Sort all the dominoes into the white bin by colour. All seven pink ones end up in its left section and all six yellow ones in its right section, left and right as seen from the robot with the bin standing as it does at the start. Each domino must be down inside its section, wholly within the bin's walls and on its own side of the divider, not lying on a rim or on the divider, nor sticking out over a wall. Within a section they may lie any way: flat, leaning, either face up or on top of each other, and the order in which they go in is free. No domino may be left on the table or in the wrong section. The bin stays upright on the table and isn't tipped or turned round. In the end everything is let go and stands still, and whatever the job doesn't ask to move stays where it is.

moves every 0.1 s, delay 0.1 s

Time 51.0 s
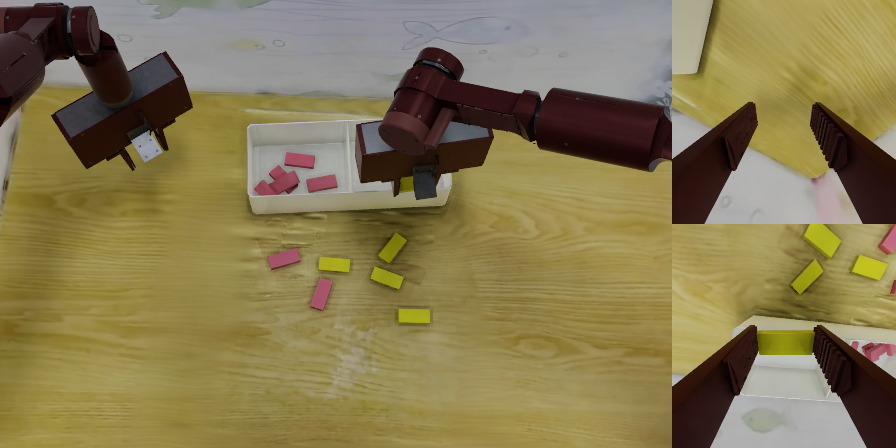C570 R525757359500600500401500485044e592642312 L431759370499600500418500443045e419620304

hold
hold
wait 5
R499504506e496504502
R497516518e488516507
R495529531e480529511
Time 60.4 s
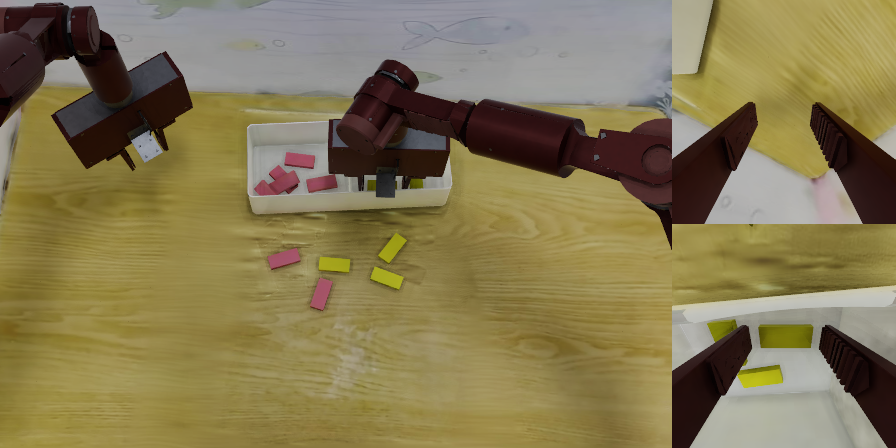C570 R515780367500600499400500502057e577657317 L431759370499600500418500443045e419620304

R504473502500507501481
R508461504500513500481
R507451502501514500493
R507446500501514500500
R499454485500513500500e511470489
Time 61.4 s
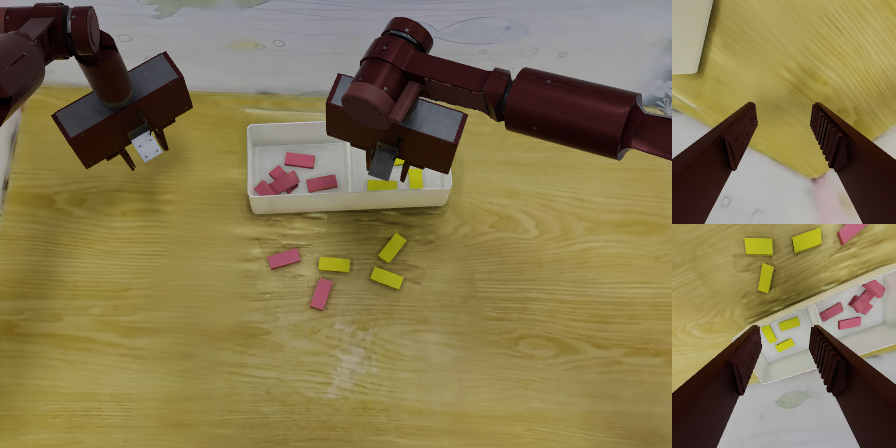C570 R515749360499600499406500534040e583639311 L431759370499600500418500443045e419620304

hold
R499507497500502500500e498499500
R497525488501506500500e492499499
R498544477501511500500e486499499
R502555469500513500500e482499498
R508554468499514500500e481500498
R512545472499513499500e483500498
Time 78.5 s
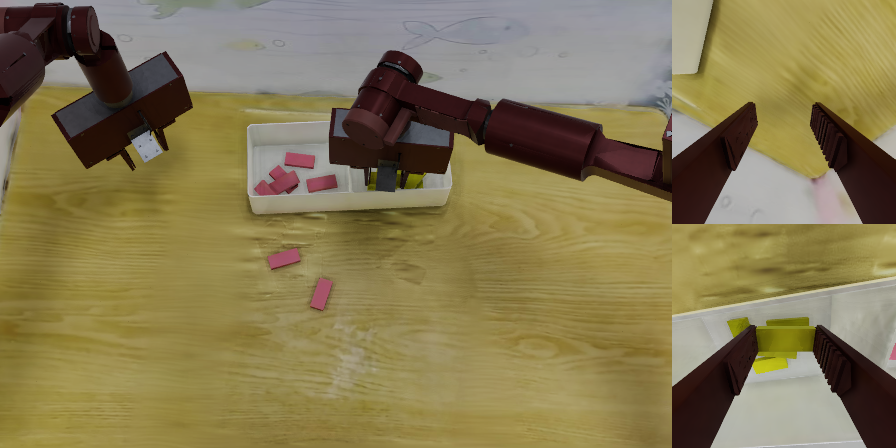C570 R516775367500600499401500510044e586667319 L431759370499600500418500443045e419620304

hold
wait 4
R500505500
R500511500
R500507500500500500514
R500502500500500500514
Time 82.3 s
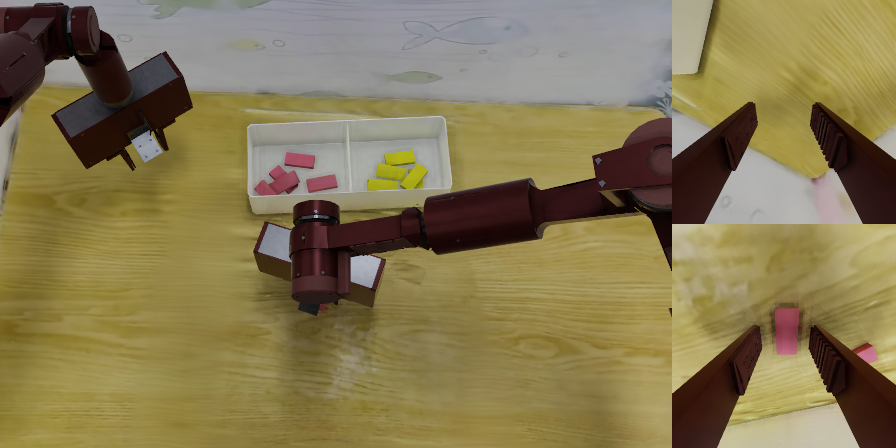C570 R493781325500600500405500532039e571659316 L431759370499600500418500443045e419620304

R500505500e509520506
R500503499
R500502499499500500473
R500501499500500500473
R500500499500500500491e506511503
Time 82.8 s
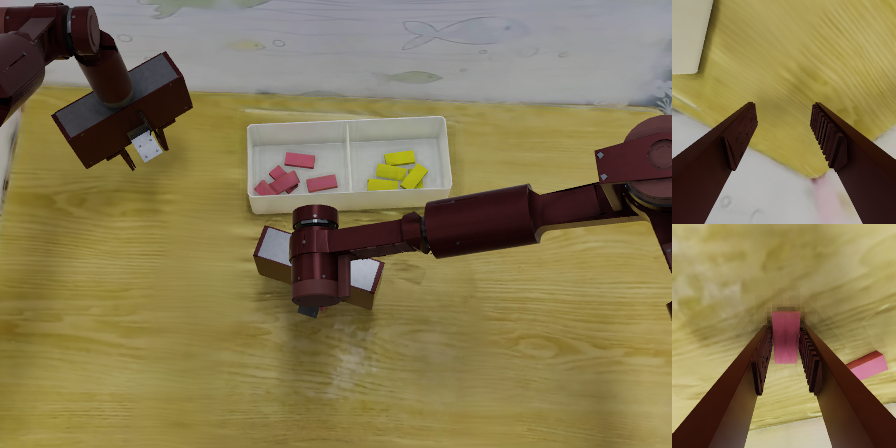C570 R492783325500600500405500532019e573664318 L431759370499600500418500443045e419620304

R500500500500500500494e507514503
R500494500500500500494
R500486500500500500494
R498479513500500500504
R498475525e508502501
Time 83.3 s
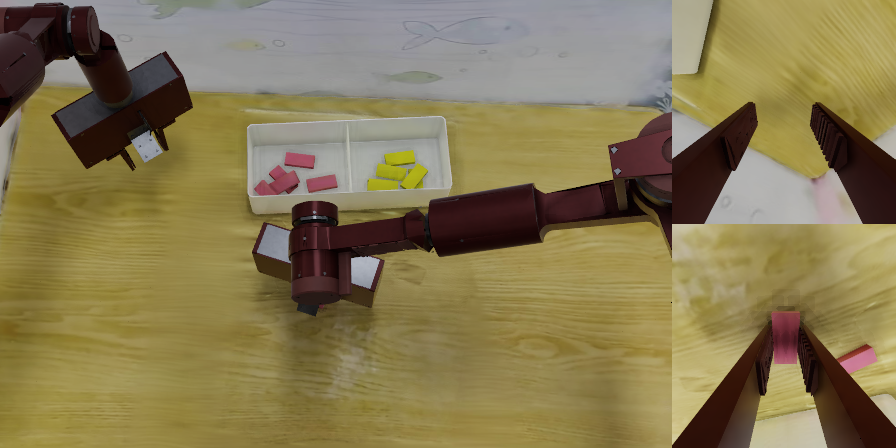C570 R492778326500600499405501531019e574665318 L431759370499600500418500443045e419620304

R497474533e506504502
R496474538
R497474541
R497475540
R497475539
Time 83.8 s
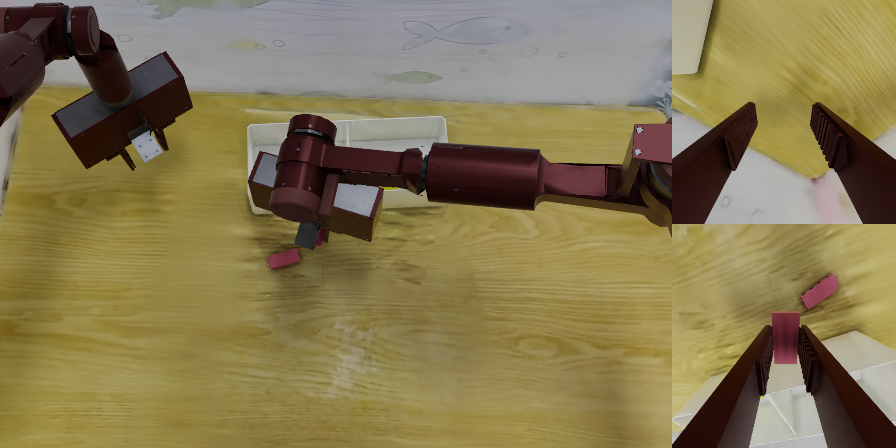C570 R491764348500600500405500531019e573664317 L431759370499600500418500443045e419620304

R498475541
R498476538e486508498
R498477537e482509497
R500489520
R501499505
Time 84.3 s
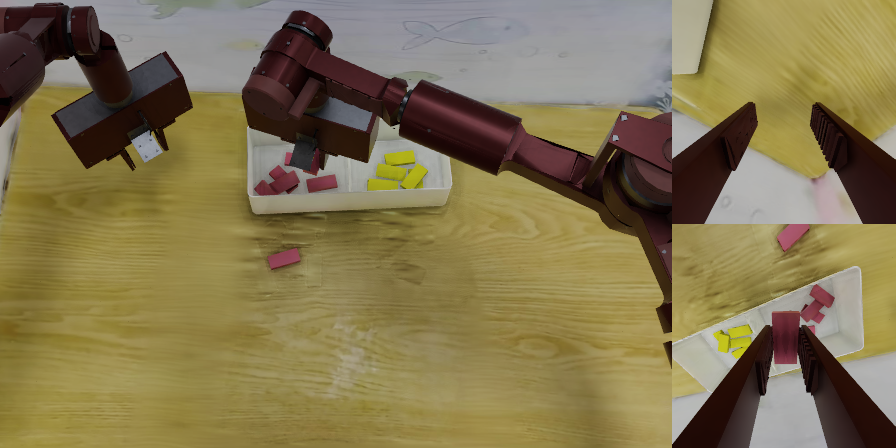C570 R490751366500600501405499532019e566665316 L431759370499600500418500443045e419620304

R502502499
R503502499
R502501500
R502501500
R501501499
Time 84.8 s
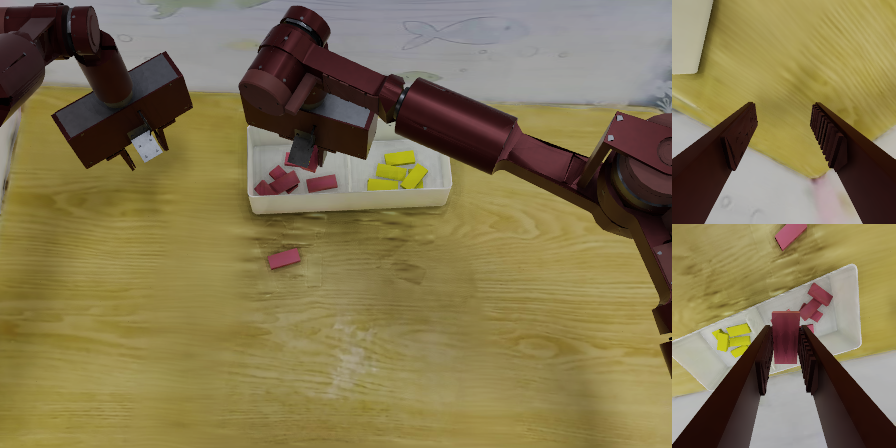C570 R490752366500600500405500531019e565666316 L431759370499600500418500443045e419620304

hold
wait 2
R499524502e498513501
R498568506e490535501
R498576503e488539500
R499539499e494520500
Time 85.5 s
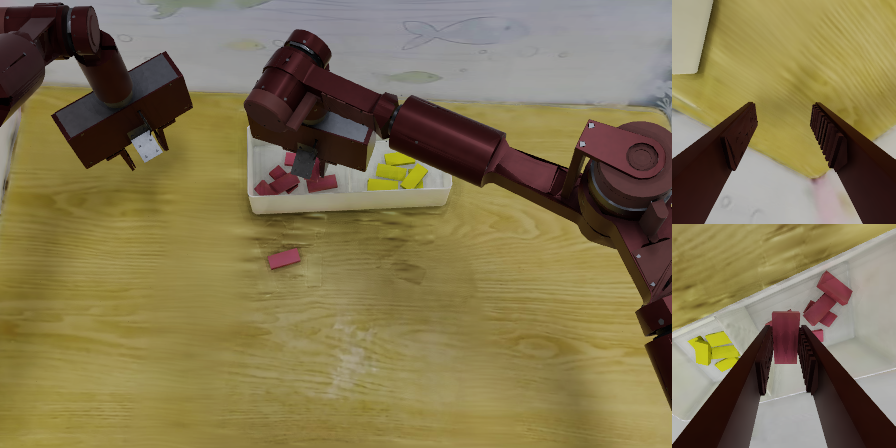C570 R491773367501600499405501532019e563673316 L431759370499600500418500443045e419620304

R500509498
hold
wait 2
R499505500
R500511500
R500507500500500500514
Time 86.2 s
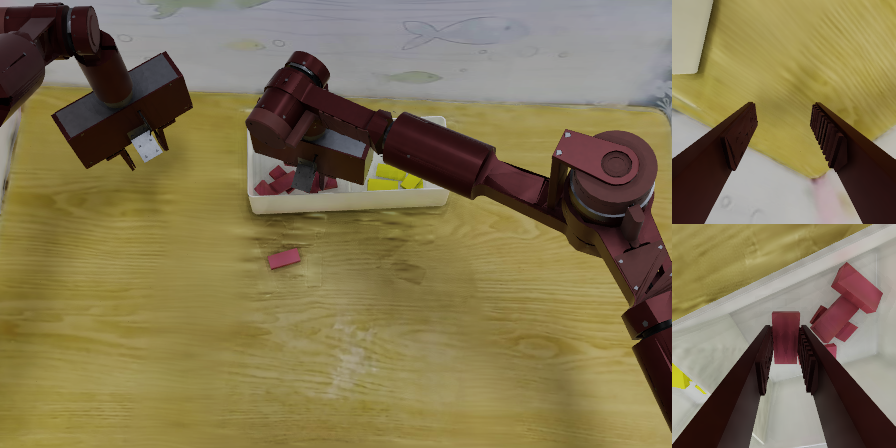C570 R490777367500600499405500532019e562678316 L431759370499600500418500443045e419620304

R500501500500500500514
R500493500e505504502
R500486500e506502502
R498472497500492501500
R499461495500484500500
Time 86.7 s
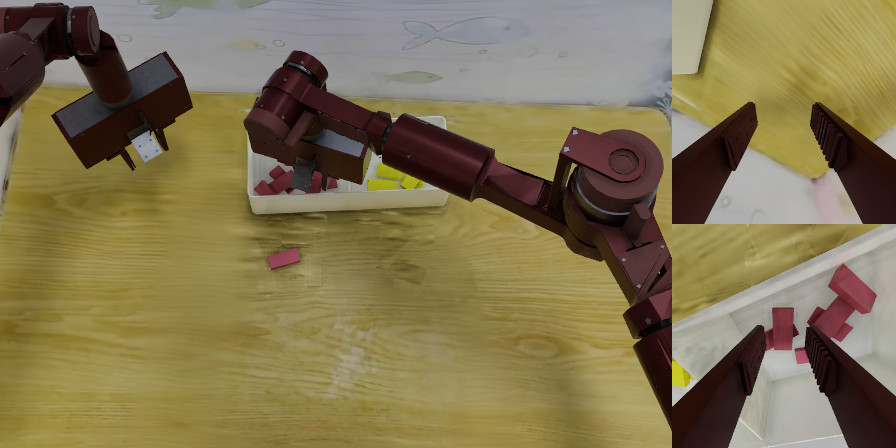C570 R489771366500600500404500526032e563678316 L431759370499600500418500443045e419620304

R493462481500483500531
R488467467500483500531
R493482480500490500510
R498496496e503502501
Re502505501
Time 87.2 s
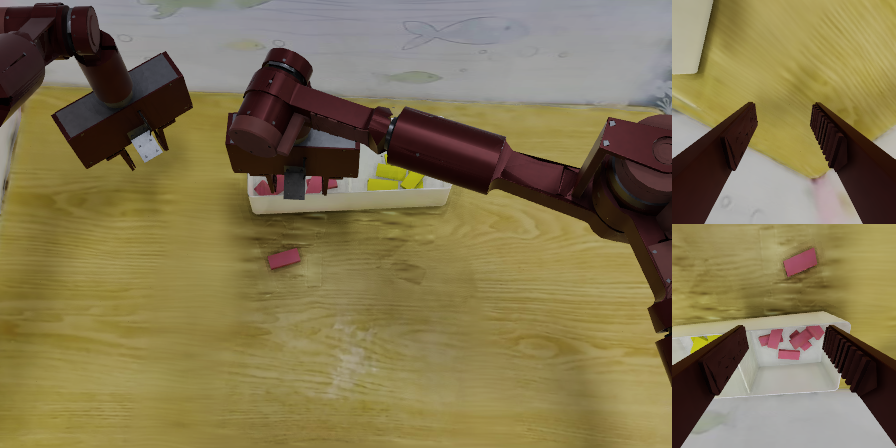C570 R486758357500600500400500505063e565670317 L431759370499600500418500443045e419620304

hold
hold
hold
R493521483500489500500e499510501
R480560447500469500500e494529500
R479566436500467500500e492532499
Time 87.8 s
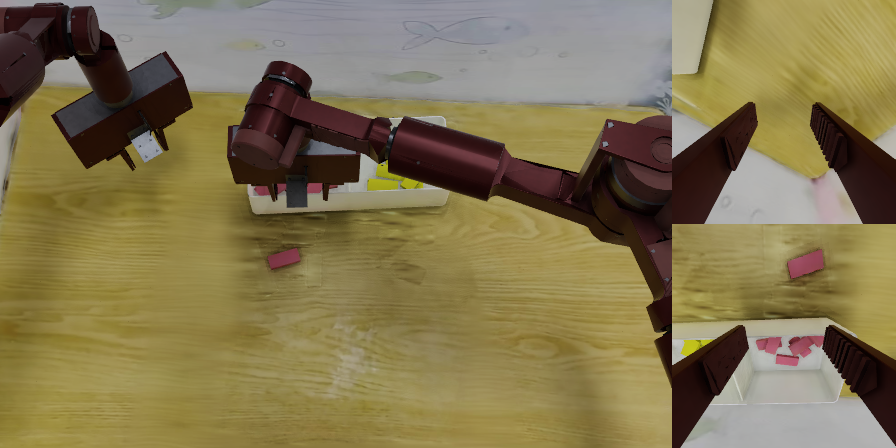C570 R482770348500600500401500483063e566674317 L431759370499600500418500443045e419620304

R489533465499484500500e495517499
R498507493500497500500
hold
hold
hold
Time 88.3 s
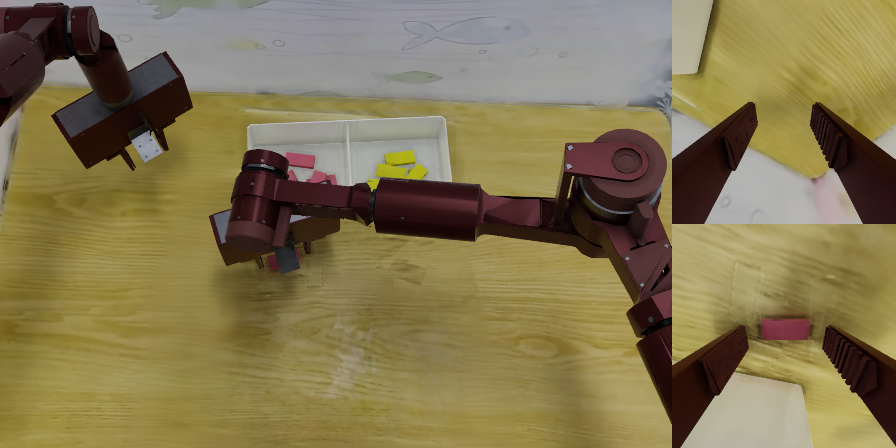C570 R478778339500600500405500469063e564681317 L431759370499600500418500443045e419620304

hold
R500505499500501500500
R500510498500503500500
R500509498
R500508499
R500506500e502515500
R500504500e503516500
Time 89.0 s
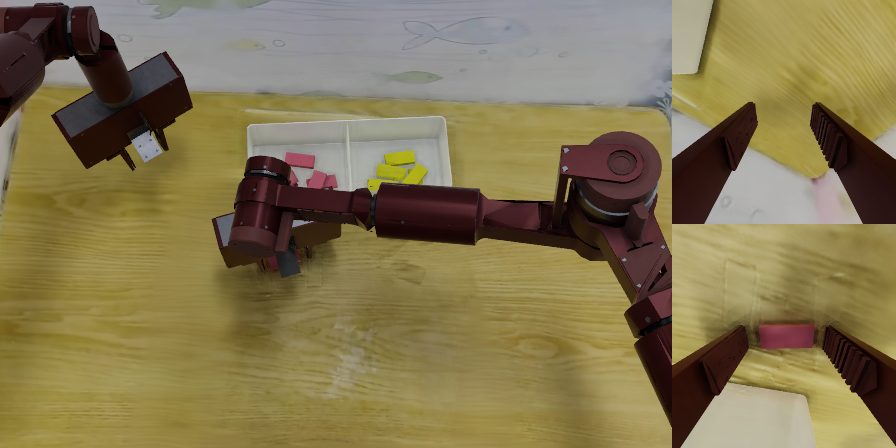C570 R478783338500600500404500471063e564683317 L431759370499600500418500443045e419620304

R499502498499500500474
R500500500500500500474
R500500500500500500491
R500500500500500500494
R500493500500500500494e503506500
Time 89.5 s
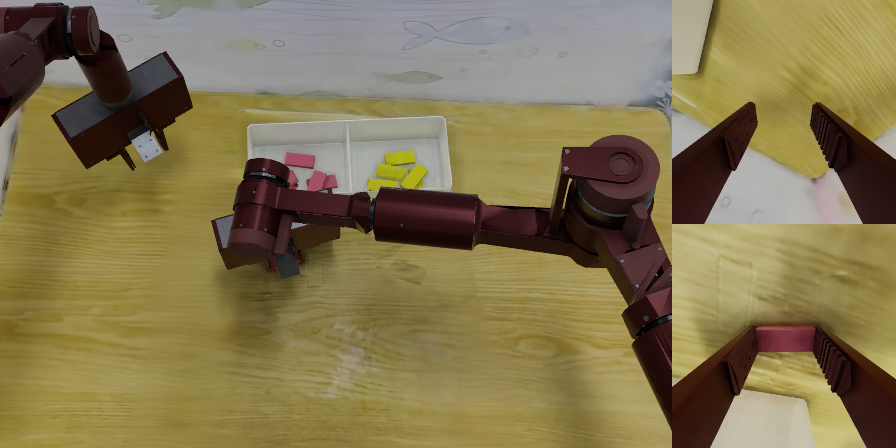C570 R479783338500600500404500471044e564686317 L431759370499600500418500443045e419620304

R500486500500500500494e504503501
R500475503500500500504
R501466507
R504466522
R506469534
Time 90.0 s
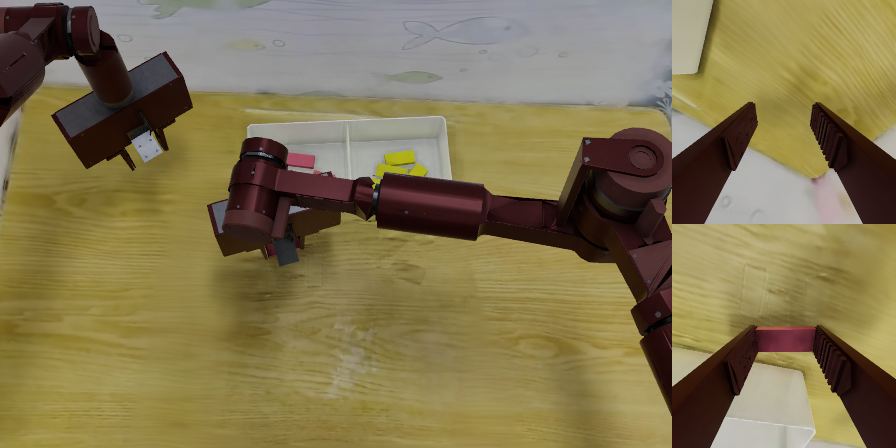C570 R479770342500600499404500470044e565683317 L431759370499600500418500443045e419620304

R507472538
R507475537e495494498
R504486521e497499499
R500497504
hold
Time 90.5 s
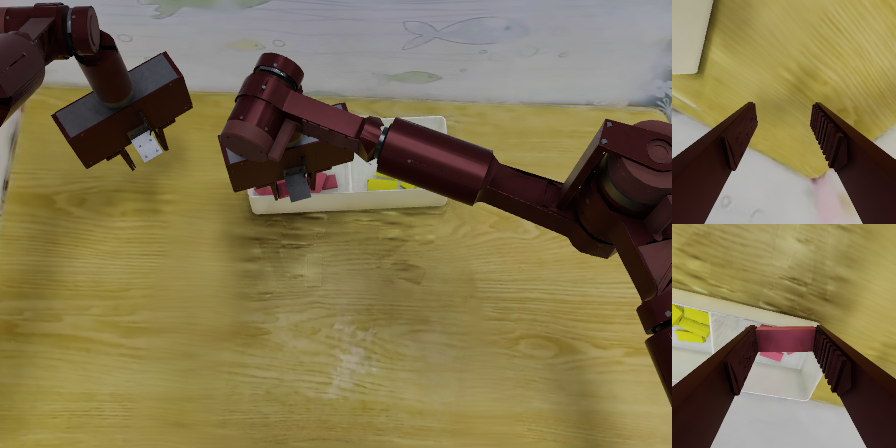C570 R483760357500600500404500472044e564680317 L431759370499600500418500443045e419620304

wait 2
R498502508501500501500e499505500
R497510526503500503500e497517499
R500522542504500505500e495530497
R508532546504500503500e493535496
R514535538503501501500e493532494
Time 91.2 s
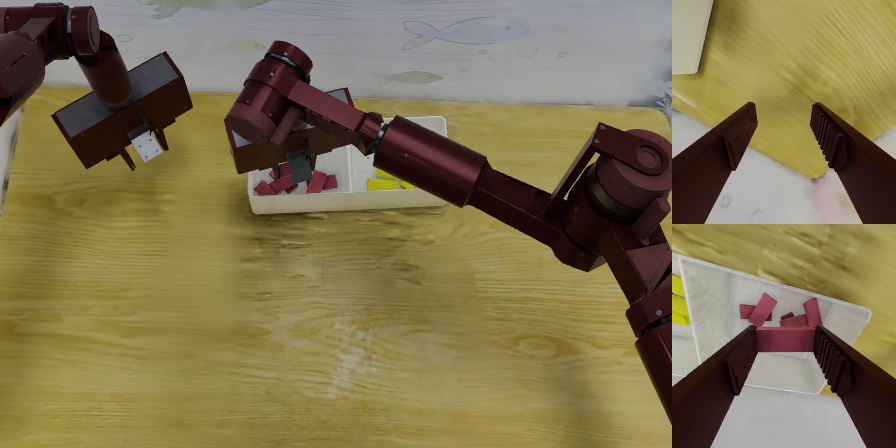C570 R485768372496600505404498471044e562687316 L431759370499600500418500443045e419620304

R514526524e496522496
R506511508e499509498
R501502501
hold
hold
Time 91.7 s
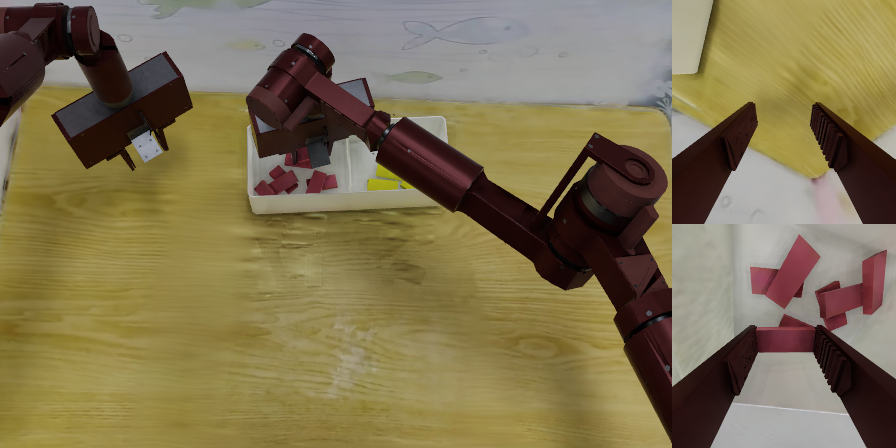C570 R488775378496600506404498472044e560695315 L431759370499600500418500443045e419620304

hold
R500506500
R500511500
R500507500501500499514
R500502500501500499514
R500493500
R500486500
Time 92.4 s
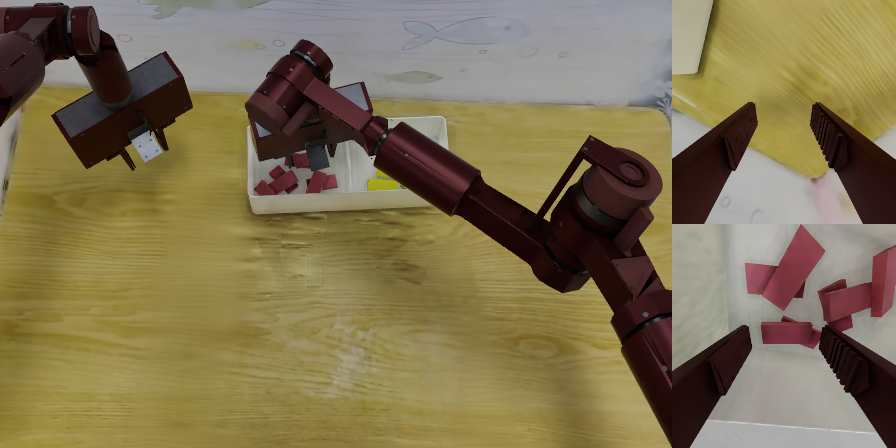C570 R488777378496600508404498471057e561695315 L431759370499600500418500443045e419620304

R502479495
R504474490
R509476482
R512478475
R508476467
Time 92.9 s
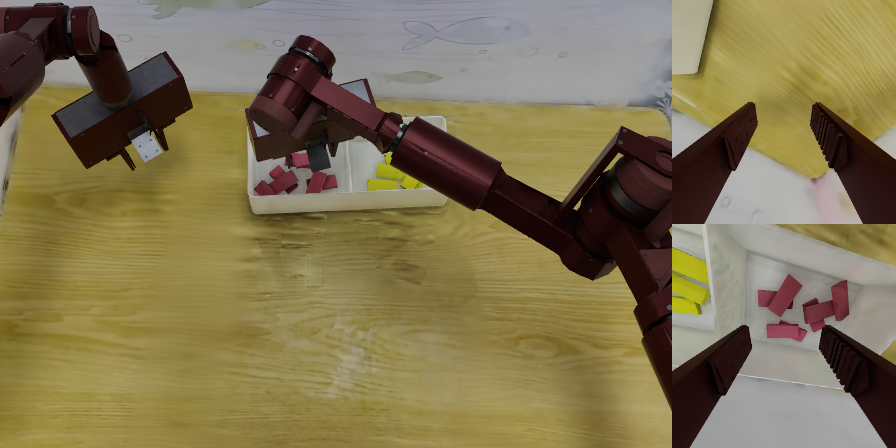C570 R489764370496600508404498471057e568693317 L431759370499600500418500443045e419620304

R503473459
R501484476
R501497496
R501500501
hold
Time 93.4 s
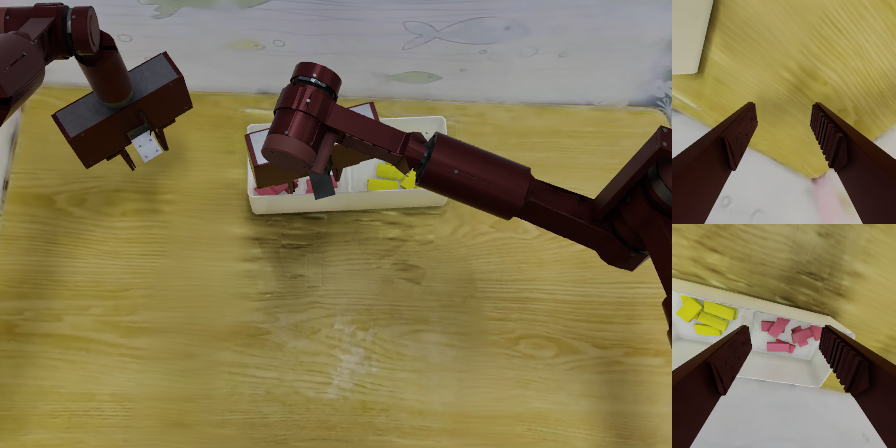C570 R490757359496600508404498471057e575692319 L431759370499600500418500443045e419620304

hold
hold
hold
hold
hold
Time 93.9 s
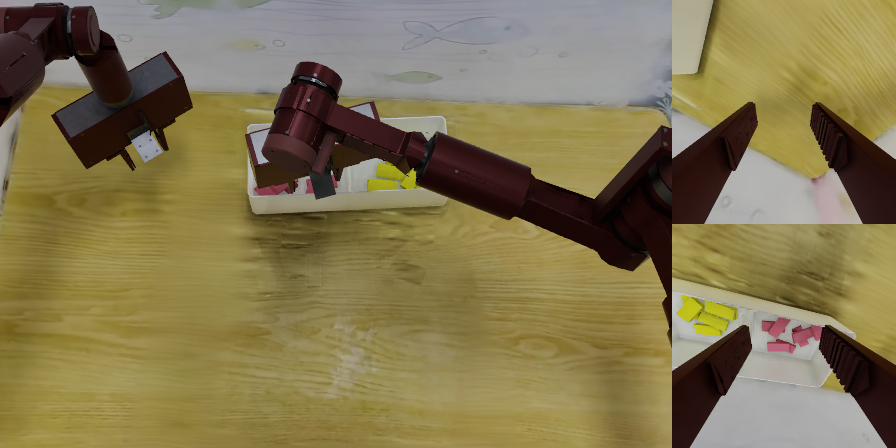C570 R490757359496600508404498471057e576692319 L431759370499600500418500443045e419620304

hold
hold
hold
hold
hold
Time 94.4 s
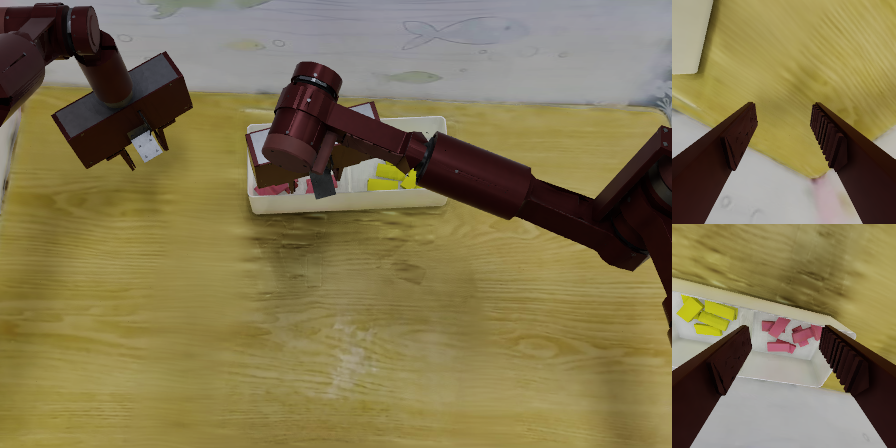C570 R490757359496600508404498471057e576692319 L431759370499600500418500443045e419620304

done
